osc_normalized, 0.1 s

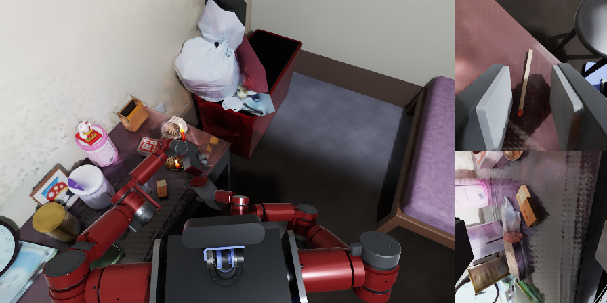R 374 114 134, 46 64 -62, -36 -50 -79, 78. L 560 72 21, 9 -54 -84, -99 -16 -1, 25. Camera -131 -9 1182, 55 -2 -84, -7 -100 -2

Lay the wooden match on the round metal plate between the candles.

[0.000, 0.000, 0.000, 0.000, 0.000, 0.000, -0.99, 0.001, -0.002, -0.011, 0.000, 0.000, 0.000, 0.38]
